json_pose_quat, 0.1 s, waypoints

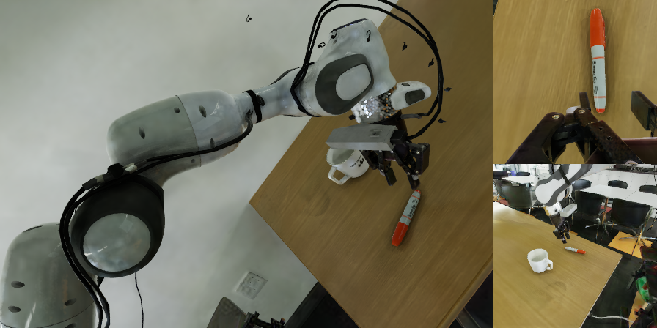R 624 -162 73, -40 4 -92, 9 100 1, 48. Camera 337 -498 605, 28 85 -44, 45 -52 -73
{"arm": {"position": [0.624, -0.162, 0.073], "rotation": [0.204, -0.044, -0.978, -0.013], "gripper": 0.048}}

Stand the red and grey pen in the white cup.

{"arm": {"position": [0.619, -0.162, 0.037], "rotation": [0.202, -0.043, -0.978, -0.012], "gripper": 0.049}}
